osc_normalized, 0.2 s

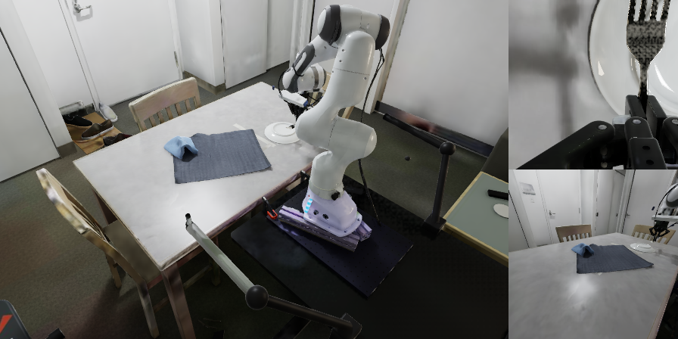R 412 -342 85, 1 0 -100, 100 8 1, 8. Camera -464 792 978, 55 -52 -65, -69 -73 0

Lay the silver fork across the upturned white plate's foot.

[0.190, 0.100, 0.055, 0.016, 0.001, -0.035, 1.00]
